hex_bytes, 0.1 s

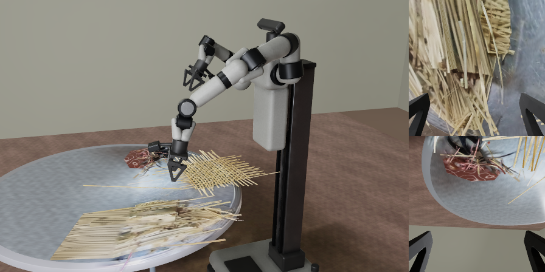R -75 505 2059, -53 83 -17, 33 2 -94, 89. L -109 686 1485, -20 98 -2, -6 1 100, 89. Camera 847, 0 34 94, 100 0 0

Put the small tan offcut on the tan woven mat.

7E27FA8237E780D830028800800800800800800010
